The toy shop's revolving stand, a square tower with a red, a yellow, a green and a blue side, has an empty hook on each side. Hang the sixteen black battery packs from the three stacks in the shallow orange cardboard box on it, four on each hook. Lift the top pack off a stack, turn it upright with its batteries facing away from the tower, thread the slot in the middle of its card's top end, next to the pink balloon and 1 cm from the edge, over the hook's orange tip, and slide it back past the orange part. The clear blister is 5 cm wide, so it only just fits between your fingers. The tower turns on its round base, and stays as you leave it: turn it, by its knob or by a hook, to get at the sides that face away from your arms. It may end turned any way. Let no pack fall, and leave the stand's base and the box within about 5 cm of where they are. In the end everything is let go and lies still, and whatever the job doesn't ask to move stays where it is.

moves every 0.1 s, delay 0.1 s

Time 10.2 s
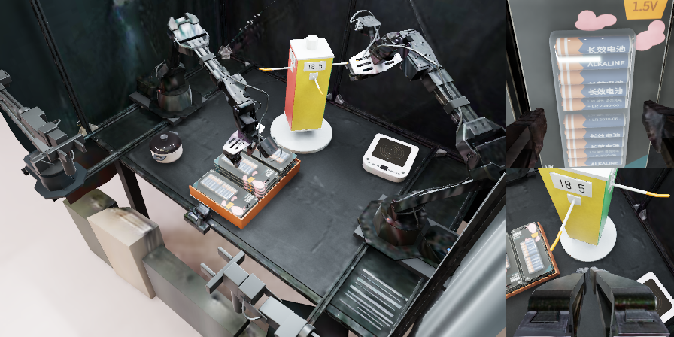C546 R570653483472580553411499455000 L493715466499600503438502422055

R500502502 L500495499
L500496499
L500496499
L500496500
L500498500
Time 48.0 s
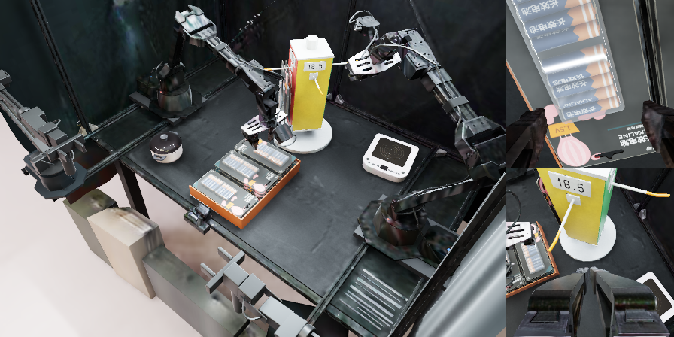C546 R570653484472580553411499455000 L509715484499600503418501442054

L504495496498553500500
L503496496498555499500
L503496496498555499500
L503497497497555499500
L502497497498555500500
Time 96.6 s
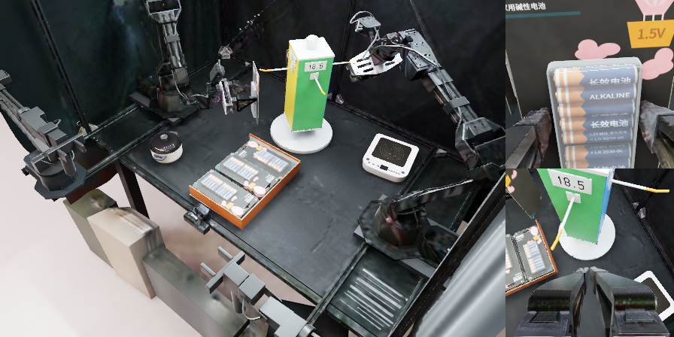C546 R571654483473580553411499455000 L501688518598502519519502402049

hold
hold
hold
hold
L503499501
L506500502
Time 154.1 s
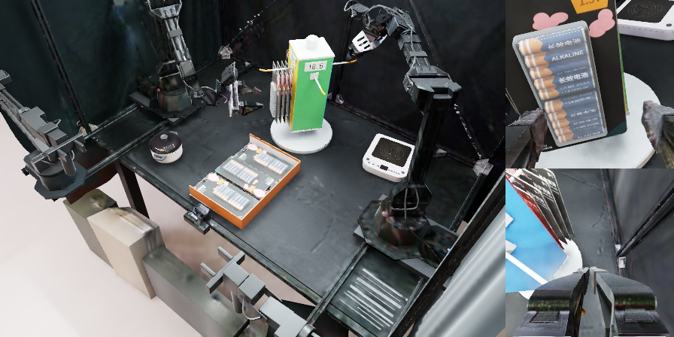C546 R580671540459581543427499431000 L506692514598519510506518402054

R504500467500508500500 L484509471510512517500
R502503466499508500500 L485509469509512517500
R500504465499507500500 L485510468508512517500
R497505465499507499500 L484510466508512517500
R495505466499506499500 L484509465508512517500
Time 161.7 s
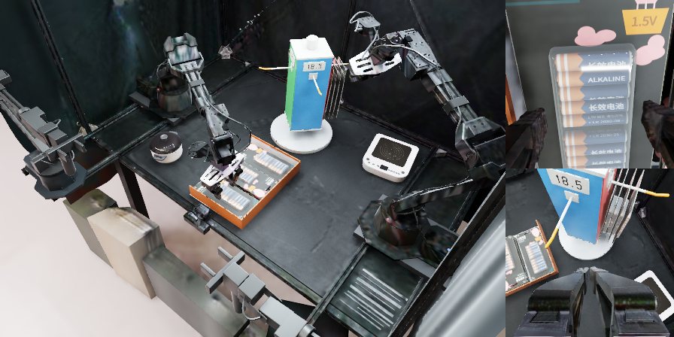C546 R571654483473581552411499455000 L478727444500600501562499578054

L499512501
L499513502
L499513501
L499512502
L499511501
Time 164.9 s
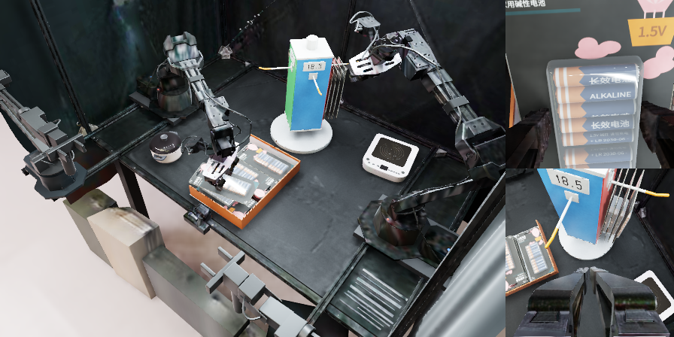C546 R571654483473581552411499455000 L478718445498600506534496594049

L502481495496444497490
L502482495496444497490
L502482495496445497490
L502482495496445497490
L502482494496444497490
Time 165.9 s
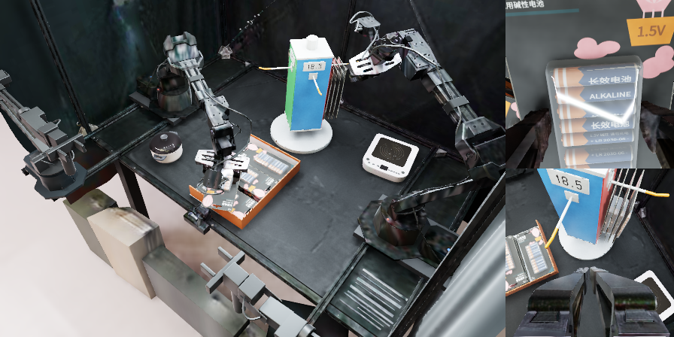C546 R571654483473581552411499455000 L479717445498600505401497511049

L503486494496444497490
L503486495497444497490
L504482503495462494490
L506480510494481490490
L507475521492489484490
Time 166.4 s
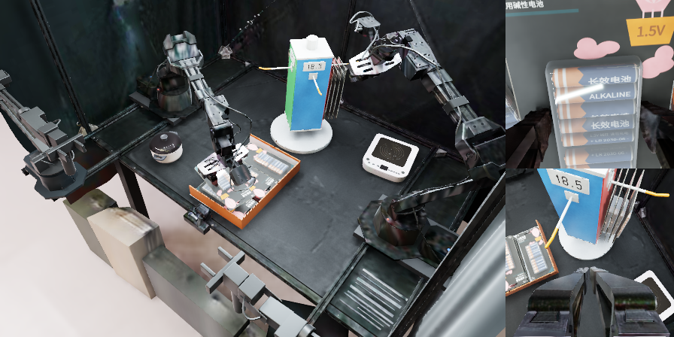C546 R571654483473581552411499455000 L479717447500600505420503440049

L508472528491490481490
L507471531491490479490
L506473531491491478490
L504475531491491478490
L505475532491492479490
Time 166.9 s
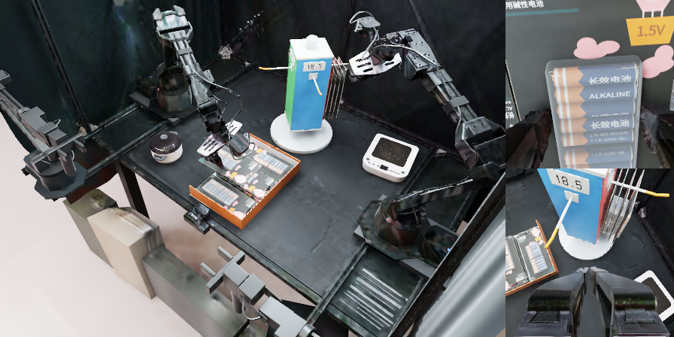C546 R571654483473581552411499455000 L483709461526596499435517426049

L506476533492492479490
L507477533492492479490
L506478534492492479490
L506479534492492479490
L507480533492493479490
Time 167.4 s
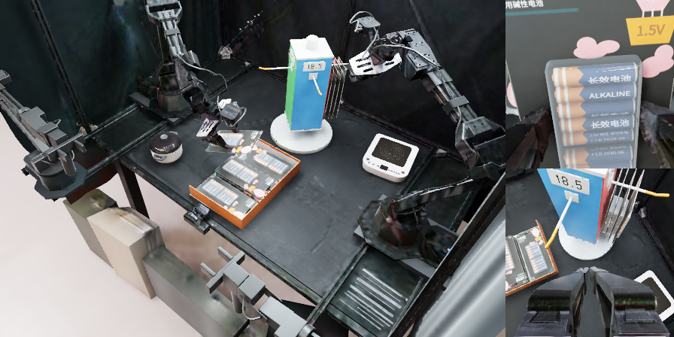C546 R571654483473581552411499455000 L485702477554584496454525415049

L507481533492493478490
L507482533492493478490
L507483532493493479490
L508485532493493479490
L508486532493493479490
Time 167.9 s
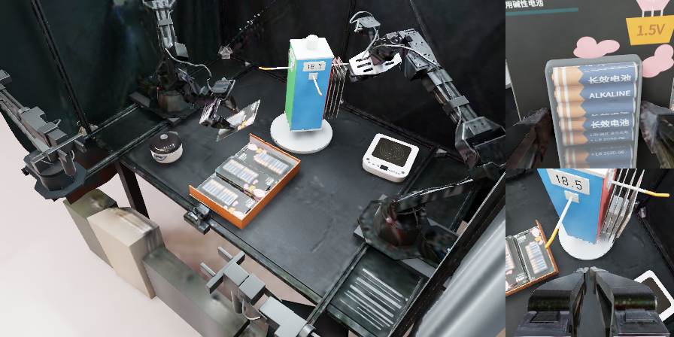C546 R571654483473581552411499455000 L488695493577564496475524406049

L508489531494493479490
L508489529495493478490
L509490528494494478490
L509490527494494478490
L510491525494494479490
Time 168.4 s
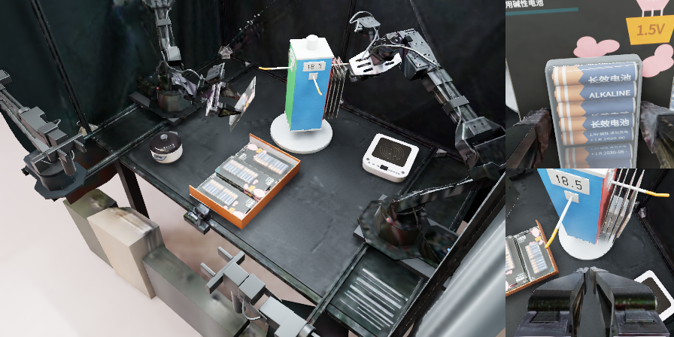C546 R571654483473581552411499455000 L491692508593538502495518402049

L510492523494493479490
L507496515498496486490
L508497513498496486490
L508497512497496486490
L508497512497496487490
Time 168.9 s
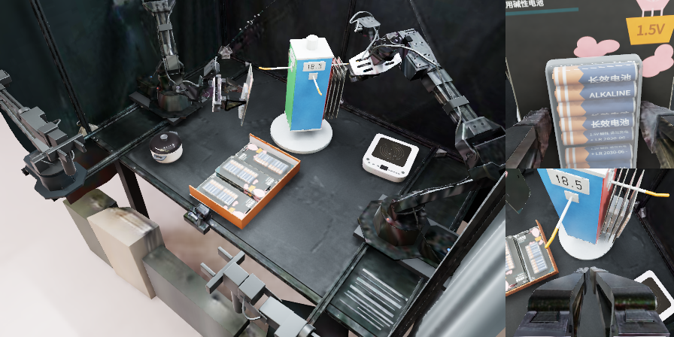C546 R571654483473581552411499455000 L494689517599515508507507401049

L509498508499497490490
L509499504500498494490
L510500502501499496490
L509500502500500496490
L509499501500500496490
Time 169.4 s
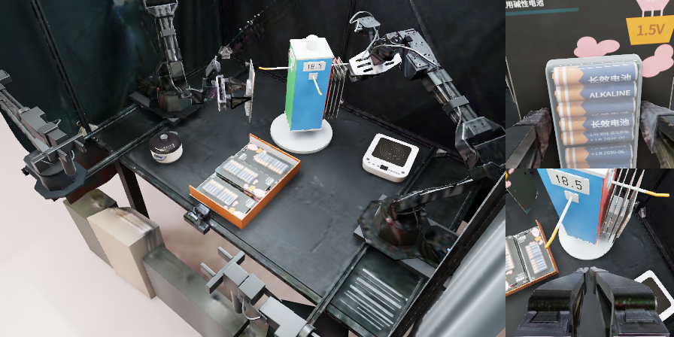C546 R571654483473581552411499455000 L498688520599505512512503401049

L509500501500499496490
L507500501501499497490
L505500499
L503499497
L502499497
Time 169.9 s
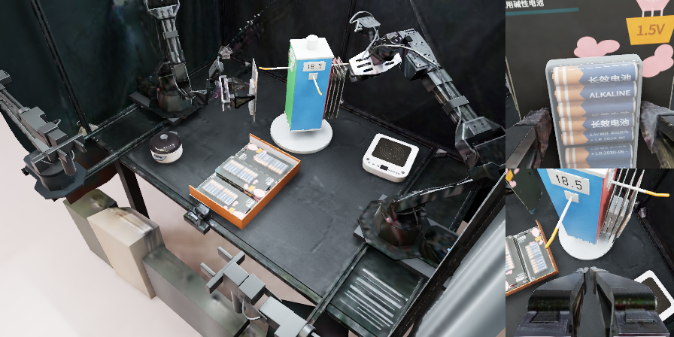C546 R571654483473581552411499455000 L500689522599503514514503401049

L502498497
L501498497
L501499498
L501499498
L501499498
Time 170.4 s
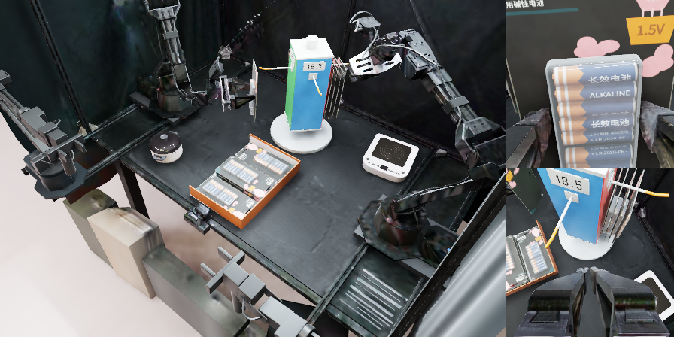C546 R571654483473581552411499455000 L500689521599501513513503401049

hold
hold
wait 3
L503501501
L506501500
L510502501
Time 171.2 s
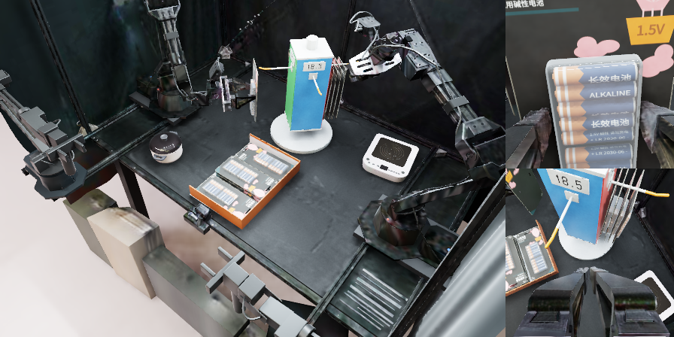C546 R571654483473581552411499455000 L501688521599501513513503401049

L511503501
L513504501
L513505501
L517504501
L520503502
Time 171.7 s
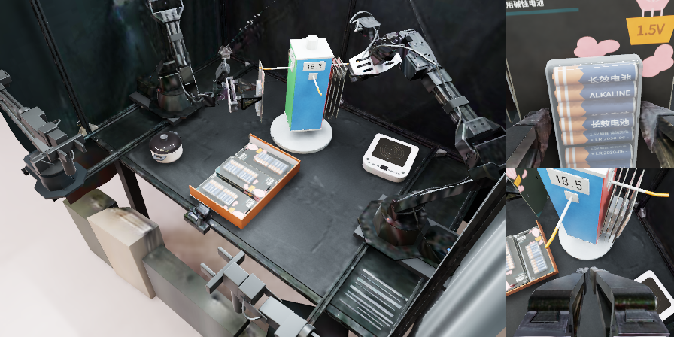C546 R571654483473581552411499455000 L506690521599501514514503401049

L528502503
L531501503
L526501503
L522500502
L518500500
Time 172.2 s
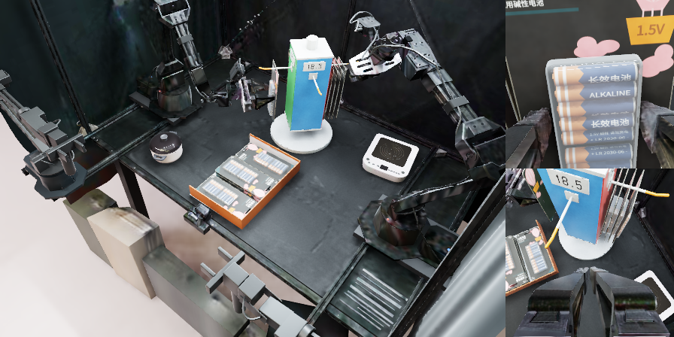C546 R571654483473581552411499455000 L517691523599501514514503401049

L517500501
L514499501
L511499500
L509499500
L508499500
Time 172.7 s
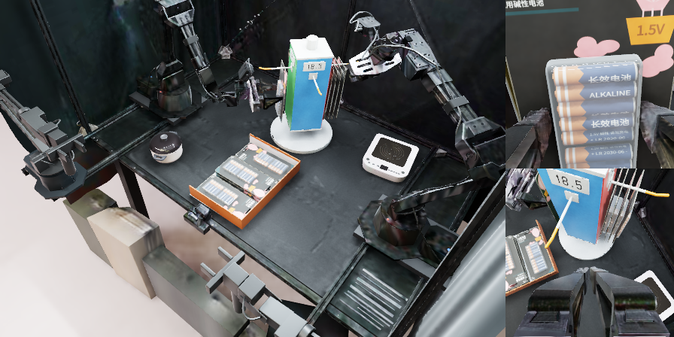C546 R571654483473581552411499455000 L524691524599502514514503401049

L508500501
L509499500
L506499500
L503499500
hold
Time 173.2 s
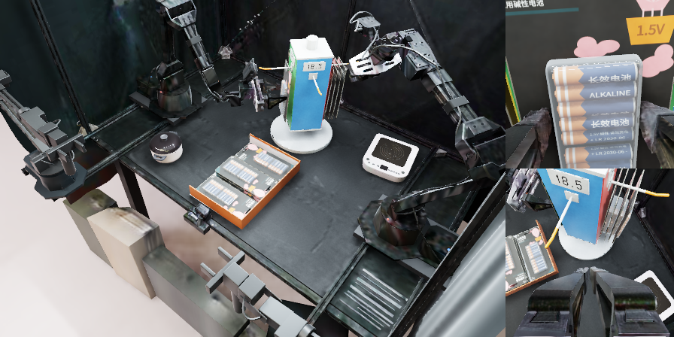C546 R571654483473581552411499455000 L527691524599502513513503401049

hold
hold
L500499500499501500514
L500500500499501500507
L500500500500500500505
hold
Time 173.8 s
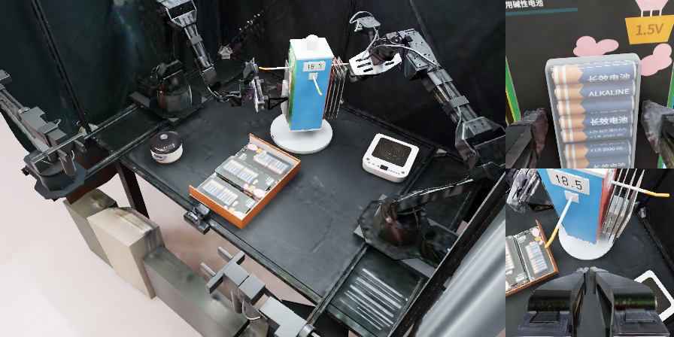C546 R571654483473581552411499455000 L527691524599502513513502401054

hold
hold
L490499499
L481499498
L474501494502502504500
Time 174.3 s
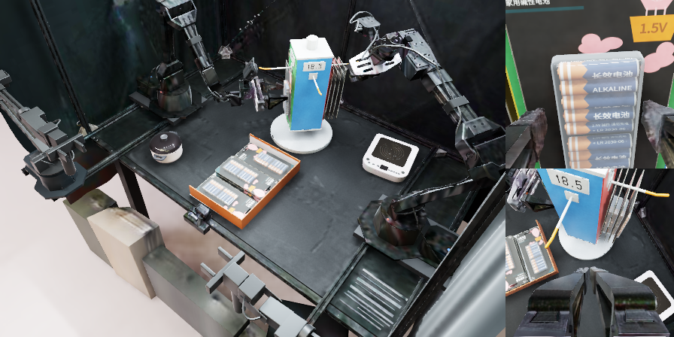C546 R571654483473581552411499455000 L526691524599501514514501401054

L473503492505503508500
L478506490507505514500
L482508488509506518500
L485510485509507521500
L487511483508508521500
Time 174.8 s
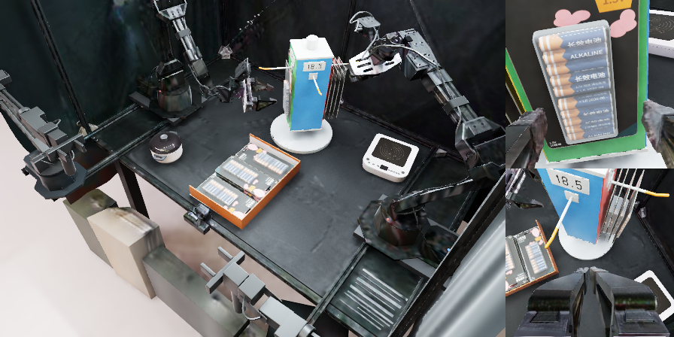C546 R571654483473581552411499455000 L518692520598517510507514401054

L489510479507508521500
L491509478507508521500
L492509476506509520500
L492510475505509520500
L493510475505509520500
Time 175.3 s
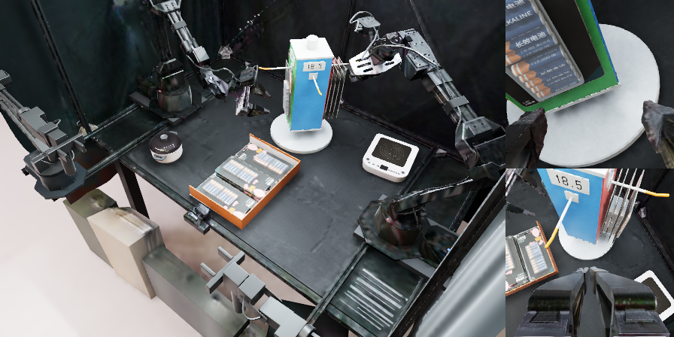C546 R571654483473581552411499455000 L514697513588547504489528405054

L494510475505509520500
L495513475505509520500
L497515477505508521500
L498515477504508521500
L499515477503508521500
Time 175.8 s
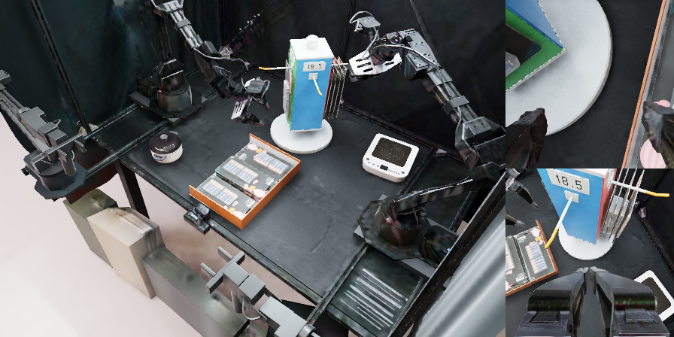C546 R571654483473581552411499455000 L511702504572569499468533411054

L499515477503508520500
L499514478504508520500
L499514478504509520500
L500513478503509520500
L501513479503509520500
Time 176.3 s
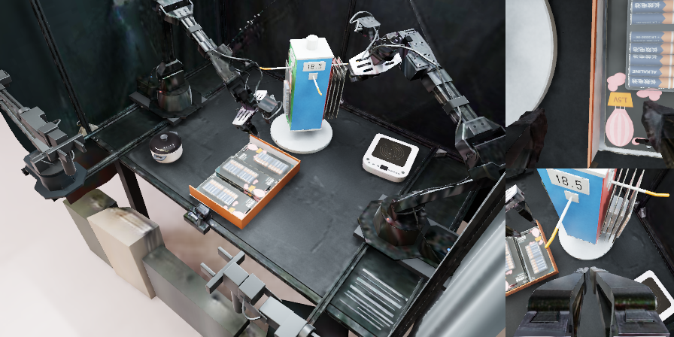C546 R571654483473581552411499455000 L510709495544590498443526422054

L501513480503509520500
L501512480502509520500
L501511480502509520500
L502511480502510520500
L502511481503510520500
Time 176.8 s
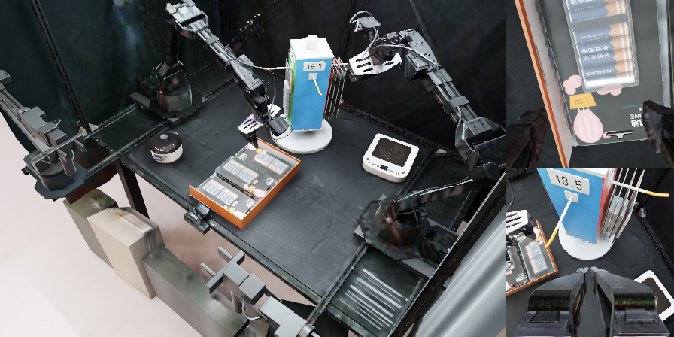C546 R571654483473581552411499455000 L509716488516599500427512432054

L502506487502527512500
L502501493500543505500
L502496495498553501500
L503496496498554500500
L503496496498555499500
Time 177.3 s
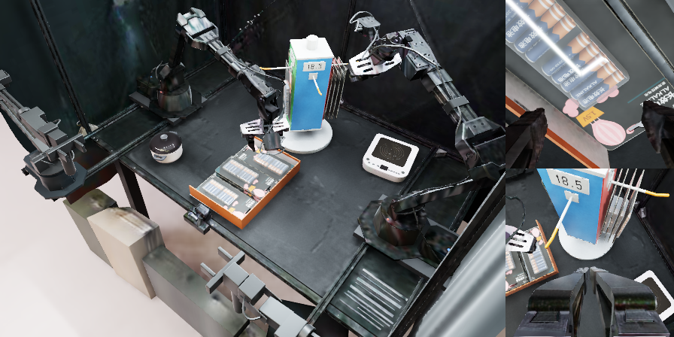C546 R571654483473581552411499455000 L509719483498600503401498486054

L502496497498555499500
L502496497498555499500
L501496497498555499500
L501496497498555499500
L500497498498555500500
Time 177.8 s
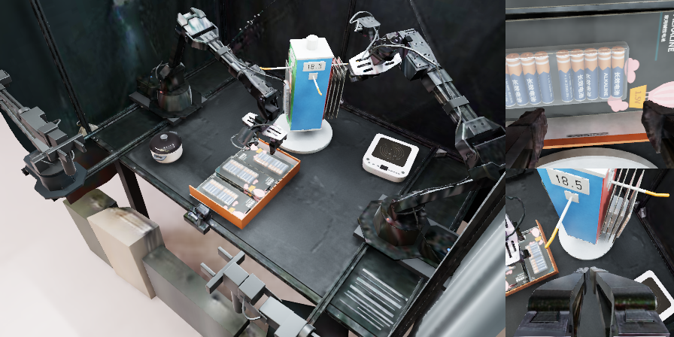C546 R571654483473581552411499455000 L510719483498600503427497569054

L500496498499556500500
L499497498499555500500
L500497498498555500500
L500496498498555500500
L500497499498555500500
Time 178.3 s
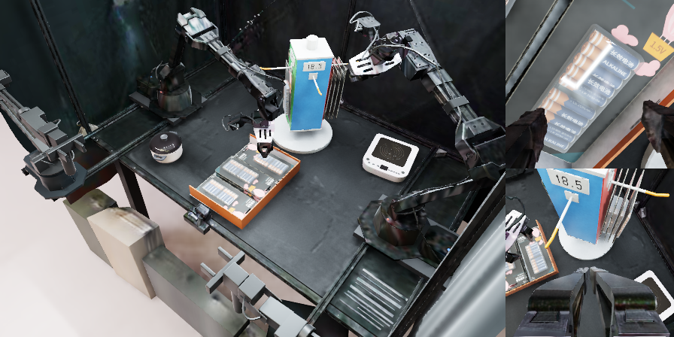C546 R571654483473581552411499455000 L509719482498600502501498600054

L500497500499555500500
L501504500499534499500
L501512501499513499500
L501515502
L501515502
